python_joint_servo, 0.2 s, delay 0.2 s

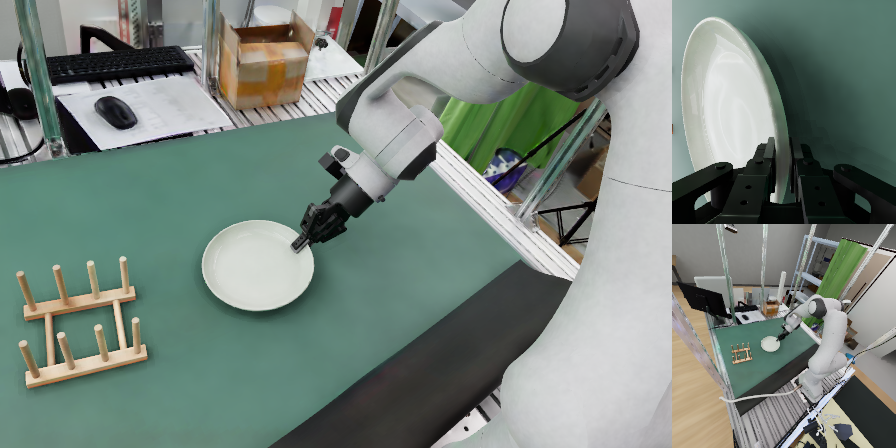R joints -15 30 0 -125 54 126 -106, 487 -9 44, -1 68 -73, 1 -73 -68, 9. Camera 34 414 718, 49 -53 -69, -55 -80 23
arm.servo_j([-0.269, 0.531, -0.006, -2.184, 0.938, 2.192, -1.852])
arm.gripper.move(0.009)

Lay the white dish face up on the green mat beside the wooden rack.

arm.servo_j([-0.268, 0.530, -0.007, -2.187, 0.939, 2.194, -1.853])
arm.gripper.move(0.034)
